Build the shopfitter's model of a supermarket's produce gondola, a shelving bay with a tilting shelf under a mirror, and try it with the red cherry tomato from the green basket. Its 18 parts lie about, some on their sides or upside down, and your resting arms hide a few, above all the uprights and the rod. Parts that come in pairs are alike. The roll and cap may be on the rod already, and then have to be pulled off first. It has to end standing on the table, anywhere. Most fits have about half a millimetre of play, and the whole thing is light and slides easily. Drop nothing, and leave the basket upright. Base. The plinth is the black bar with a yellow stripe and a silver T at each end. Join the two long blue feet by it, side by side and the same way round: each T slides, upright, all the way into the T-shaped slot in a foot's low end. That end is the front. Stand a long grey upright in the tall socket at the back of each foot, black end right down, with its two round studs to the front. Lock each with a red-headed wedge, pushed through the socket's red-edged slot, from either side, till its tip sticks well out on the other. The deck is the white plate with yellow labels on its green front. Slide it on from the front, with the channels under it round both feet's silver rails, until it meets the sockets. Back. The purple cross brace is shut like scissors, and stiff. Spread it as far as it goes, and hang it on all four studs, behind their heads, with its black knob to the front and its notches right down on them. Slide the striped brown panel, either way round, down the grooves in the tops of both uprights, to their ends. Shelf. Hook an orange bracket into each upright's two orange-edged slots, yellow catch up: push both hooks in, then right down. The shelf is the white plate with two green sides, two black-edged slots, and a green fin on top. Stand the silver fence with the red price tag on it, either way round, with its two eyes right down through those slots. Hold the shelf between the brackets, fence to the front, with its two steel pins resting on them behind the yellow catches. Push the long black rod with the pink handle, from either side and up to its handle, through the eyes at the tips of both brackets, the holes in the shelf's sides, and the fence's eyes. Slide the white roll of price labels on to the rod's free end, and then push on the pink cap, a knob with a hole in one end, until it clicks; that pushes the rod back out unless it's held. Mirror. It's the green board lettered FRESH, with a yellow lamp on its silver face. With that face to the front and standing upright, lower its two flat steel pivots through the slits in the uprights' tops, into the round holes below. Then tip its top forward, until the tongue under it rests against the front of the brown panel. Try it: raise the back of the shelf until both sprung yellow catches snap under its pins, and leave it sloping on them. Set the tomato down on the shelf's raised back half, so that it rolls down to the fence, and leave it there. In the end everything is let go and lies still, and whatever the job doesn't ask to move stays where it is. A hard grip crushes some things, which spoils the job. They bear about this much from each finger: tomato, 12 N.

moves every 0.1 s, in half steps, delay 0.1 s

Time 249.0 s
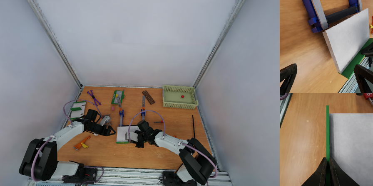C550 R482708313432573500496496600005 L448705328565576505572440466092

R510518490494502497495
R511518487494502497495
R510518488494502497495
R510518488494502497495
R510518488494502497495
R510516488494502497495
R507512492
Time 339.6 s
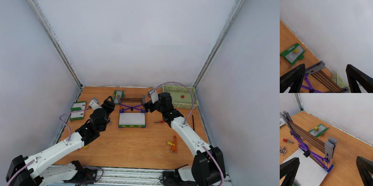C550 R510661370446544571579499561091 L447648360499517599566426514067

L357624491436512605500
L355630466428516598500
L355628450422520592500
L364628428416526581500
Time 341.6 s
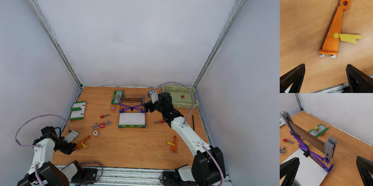C550 R510661370446544571579499561091 L384709306506598517590502457067

L514520504504508491500
L514514501502506490500
L515514499501504488500
L516514496498502488500
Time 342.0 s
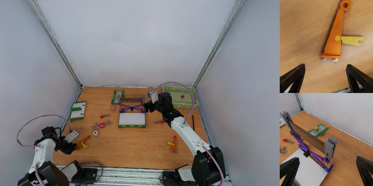C550 R510661370446544571579499561091 L384710307505598520588505454067

L518514495498502488500
L515512494499502489500
L512508496499502494500
L504502500
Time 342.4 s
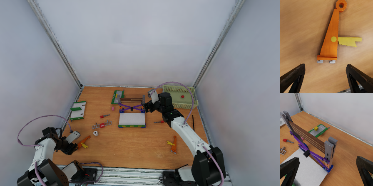C550 R510661370446544571579499561091 L386712307510598519588500453067

hold
hold
hold
L501514502
L502526504
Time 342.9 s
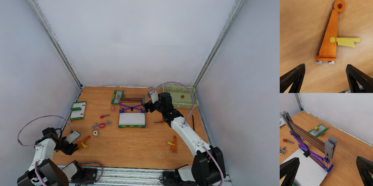C550 R510661370446544571579499561091 L386712307511598519588500453067

L503534505
L499526507
L497520511
L495516512502496504500
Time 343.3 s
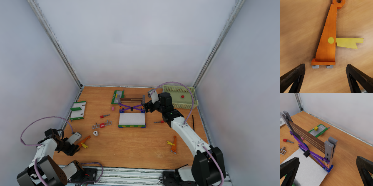C550 R510661370446544571579499561091 L387717306512598518588498452067

L498518510
L500518509
L498518508
L498518508
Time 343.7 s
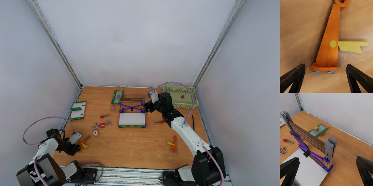C550 R510661370446544571579499561091 L387720307512598519588499452067

L497514506
L497508506
L496502505
L496502502
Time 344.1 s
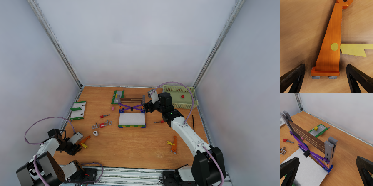C550 R510661370446544571579499561091 L387721308511598519588499453067

hold
hold
hold
hold
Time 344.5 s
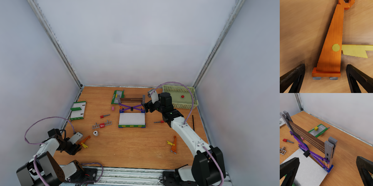C550 R510661370446544571579499561091 L387721308511597519588499453067

hold
hold
L499500498499500503460
L499500498501500502460
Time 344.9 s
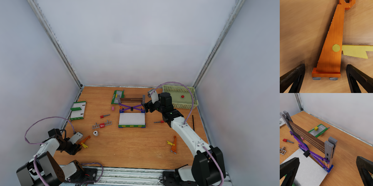C550 R510661370446544571579499561091 L387722308511598519589499454053

L500500500500500500460
L499498498500500500461
L500498500500500500461
L499498498500500500461
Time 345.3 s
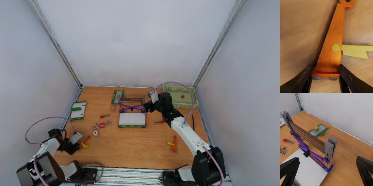C550 R510661370446544571579499561091 L387722308510598519589500454041

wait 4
R506488490505494493500 L500486500
R513476477511490487500 L503474501
R529452448526480472460 L501454502
R542424421540472460460 L498438505
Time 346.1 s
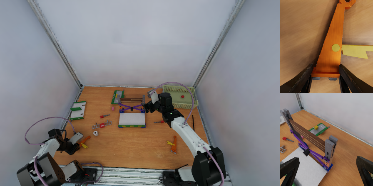C550 R511660369446545571578496562085 L387721307510598518589499454041

R552414393551462448460 L495434507
R551418380556458440481 L498442505
R545444372554454432487 L516450509501500493490
R537468369553454429500 L530454518503498489490
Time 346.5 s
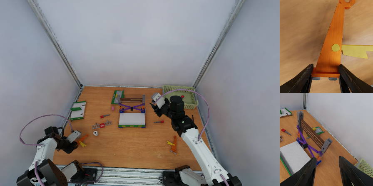C550 R519644354445537575565463566036 L387713308509598520589501454041

R509504382542448425500 L560450549512502480490
R486532394533444426500 L586446576522504473490
R455562411520436423500 L617446601528512463490
R433580418512430425500 L634446610531516456490
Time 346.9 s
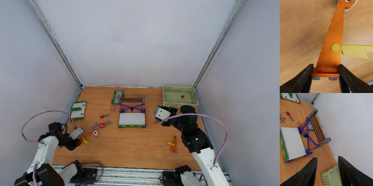C550 R521638336441536573534429562034 L395707313516596521586497449041

R428584421510428425500 L650444606529520453490
R438576422513430427500 L659442601527520449490
R451560422520430431500 L670436584524522447490
R460546421522428436500 L676432569520524444490
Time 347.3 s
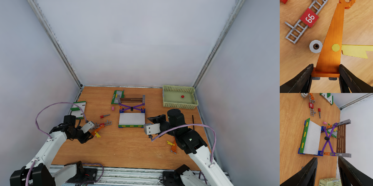C550 R509652324434556550484424564034 L417703324536590525576487436041

R469536426525430441500 L681426546513528443490
R474536430524430447500 L683422529507530442490
R476540451519446458500 L682420505503532442490
R477538474513462470500 L681418487498534442490
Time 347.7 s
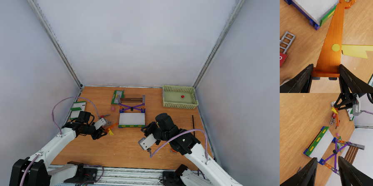C550 R502660312437570534445429544034 L442698326558580518560474424041

R481526494511480483500 L675418463492538443490
R484522504506490490500 L672414449487540446490
R489514506504494495500 L656416439484540449490
R492510506 L640416432484538454490
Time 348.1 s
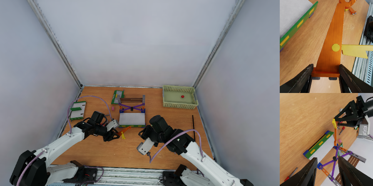C550 R500664310440574530434433534034 L466692318574567499537458417041

R495508503 L607426445488530461490
R495506503 L580434459489524467490
R496508500 L553444485495514473490
R496508500 L537452501499508478490
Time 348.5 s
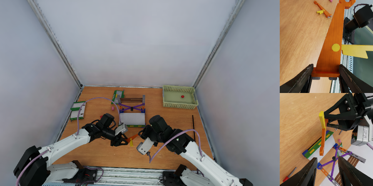C550 R499664310440574530434433532034 L481687307580557482519447417041

R496508500 L527458508501506481490
R496504500 L523460508504506482490
L523462508504506482490
L523464508505506484490
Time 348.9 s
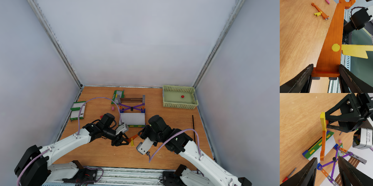C550 R499665310440575529433433532034 L481686307581555481518446418041

L520468507504504486490
L513478507503504489490
L505490502
hold
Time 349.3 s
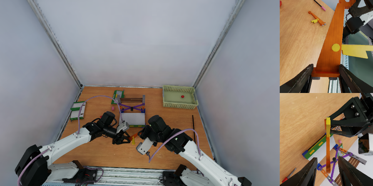C550 R499665310440575529433433532034 L484682308584550481513447416041

hold
hold
L497504499
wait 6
R491510505
R482520509499502498500
R477528512
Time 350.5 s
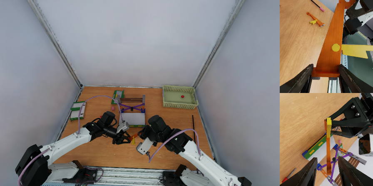C550 R498665310440574529433433532034 L484681308585549480511446416041

R483526511
R489522513
R490516512
R488518511
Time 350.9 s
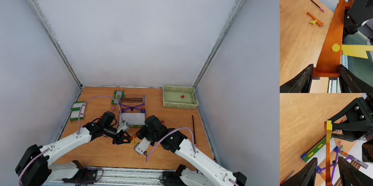C550 R495668311440575529432434531034 L484681308585549480511446416041

R488522511
R488522511
R488520511
R491516509
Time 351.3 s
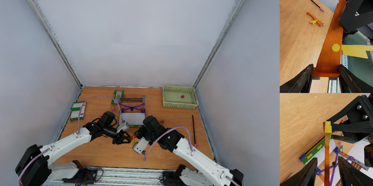C550 R493671312440575529432434531034 L484681308585549480511446416041

R495512507
R498508505
R501508502
R501510502
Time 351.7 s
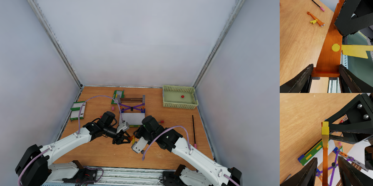C550 R492671313440575529432433531034 L484682308584550480512446417041

R503510501
R503508501
R501504502
hold
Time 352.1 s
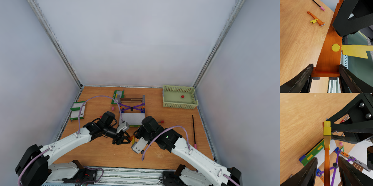C550 R493672313441575529432434532034 L484682308584550480512446417041

hold
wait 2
R499504498
R497506499
R497506499
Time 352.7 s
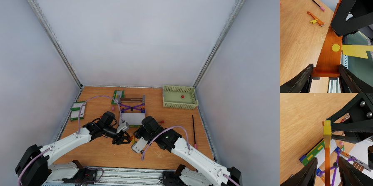C550 R492673313441575529432434533034 L484682308584550480512446417041

hold
hold
hold
hold
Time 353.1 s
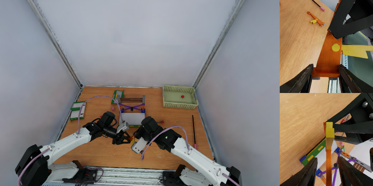C550 R492673313441575529432434533034 L484682308584550480512446417041

R499498498502498499465
R499498498502498499465
R500498500502498499481
R502500499502500499494
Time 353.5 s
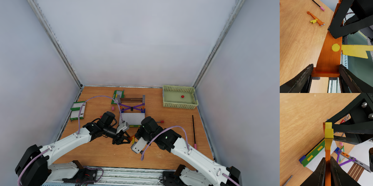C550 R492673313441575529432434532007 L484682308584550480512446417041

R502500499502500499494
R502500499502500499494
hold
hold
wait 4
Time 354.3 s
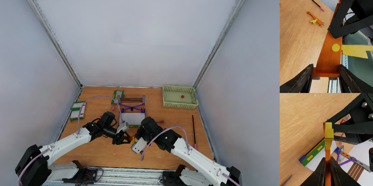C550 R492673313441575530432434532007 L484682308584550480512447416041

L501500502498498501518
L501500502498498501518
L501500502498498501517
hold
R499494503
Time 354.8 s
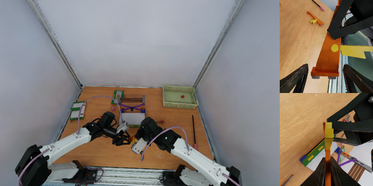C550 R492674313442576530432434532007 L484682308584550480512446416057

R499494503
R499494503
R499494503
R498494501
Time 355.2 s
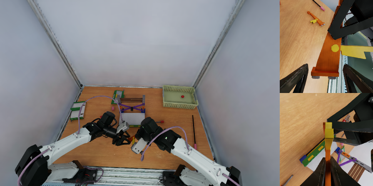C550 R492674313442576530432434532007 L484682308584550480512446417057

R499494503 L482488505
R499494503 L462476509
R498494501 L447466510
R498494501 L439454512
R498494501 L457460500502508495500
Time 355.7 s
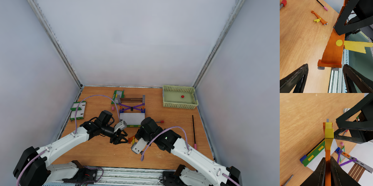C550 R492674313442576530431435532007 L478679311584552484517447417057

R499494503 L475474486498510496500
R498494501 L490486481496510497500
R497494499 L496486484497508495500
R497494499 L499482489499508494500
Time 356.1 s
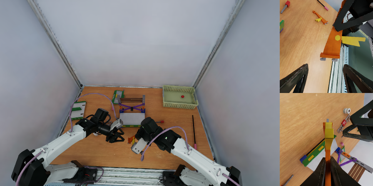C550 R492674313442576530431435532007 L475678311583553483516447417057

R498494501 L501480493499506494500
R498494501 L502482495499504494500
R498496501 L501488497
L499496498
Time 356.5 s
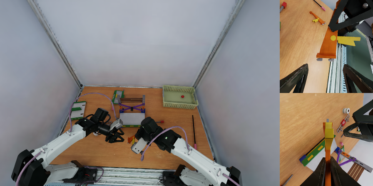C550 R492673313442575530432434532007 L475676310584551480513447416057

hold
hold
hold
hold
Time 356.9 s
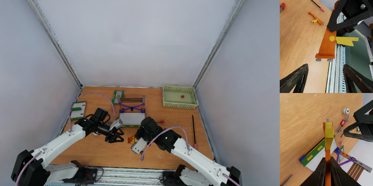C550 R492673313441575530432434532007 L475676310584550480512446417057

R520492507496504497493 L500490513509494504500
R540484515493510495493 L503478528517488507500
R585464523487520489493 L508472566538482507536
R621452522481528485493 L514472599556478506536
R648444500473534483493 L521506636572484507523
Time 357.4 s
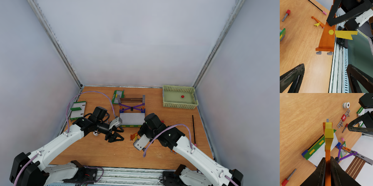C550 R501667318446577533434436540007 L475671315585552489515456411091

R661442475465538482493 L526536663582492506500
R630472462459546488494 L528574671586496508500
R595502461454554495493 L527594665584496509500
R544542481454566504493 L527588631576494507500
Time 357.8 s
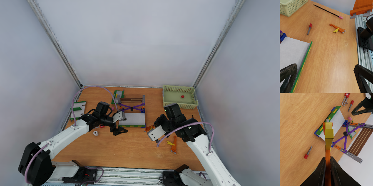C550 R522657320457582537445443561007 L479680335584554507517486402092

R514560506456580512493 L523586599565492506500
R499568532466594516493 L515566571548490506500
R491580546469604519494 L514544552539490504500
R485582553475608525494 L509522538527492504500
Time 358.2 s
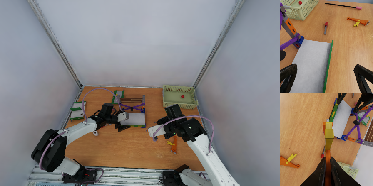C550 R523661320463586536470452583007 L481690345582554519518506402092

R484572559481612528494 L506514524520494503500
R484566559487614534493 L505516513511494503500
R482562560490614537494 L505518509507496505500
R481562553492614540493 L503522505505496504500
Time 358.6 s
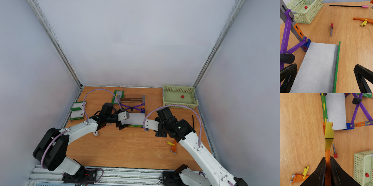C550 R519671327471586543524463590007 L482690348583551524520514403092

R480560552494612544493 L502524504503496505500
R483556548499612548493 L502522504502496504500
R483554545501610552493 L499516503
R485550540504610554493 L500504504
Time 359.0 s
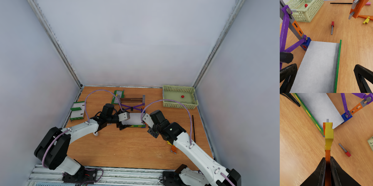C550 R516678331475583550563475573007 L482692348581552526520516403092

R484546538506608558493
R482544546509602554493
R482542555511598551493
R476546586516584530493
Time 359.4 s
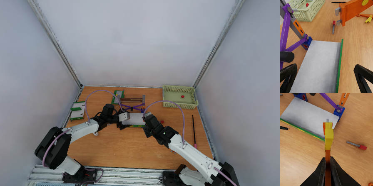C550 R512684334480579558592495538007 L482693349581552527521517404092

R472550608518572513494
R478542612518554499493
R479514609521540498493
R492484586525528500493
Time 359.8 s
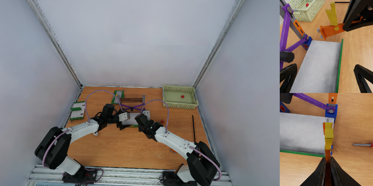C550 R507696345494579561599499510007 L482693349581552527521517404092

R505476568523520501493
R515482544518516499493
R519488531514514497493
R514490522512512496493
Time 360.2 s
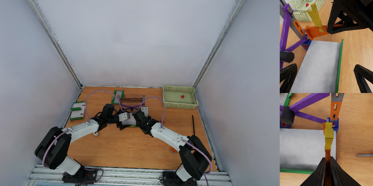C550 R504695353496575566600501505007 L482693349581552527521517404092

R512492518511510494493
R512492518511510494493
R514492518511510494493
R513494516509510495493
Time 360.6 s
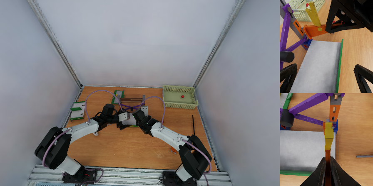C550 R505694354497574567600501504007 L482693349581552527521517404092

R508494511508508498493
R506494508506506499493
R505496504
hold
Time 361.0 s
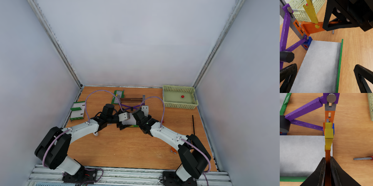C550 R506693355500572570600499500007 L482693349581552527521517404092

hold
R500504496
R500504496
R500504496
R501504497
R500504496
R501504497
R500504496
R502504499
R501506502
R503506505
R502508508500502500493
R502508508
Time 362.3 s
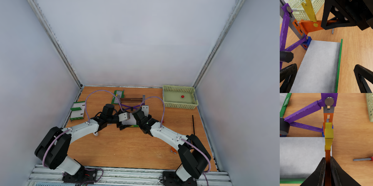C550 R507693356501571570600499499007 L482693348581552527521516404092

R498508505
R500506504
R499504503
R499502503
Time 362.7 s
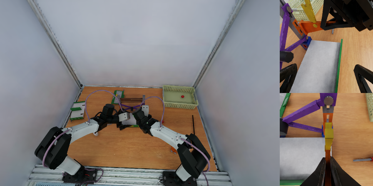C550 R506694356501571570600499499007 L482693348581552527521516404092

R499504503
R499502503
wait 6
R500496504
R501494506
R501494506
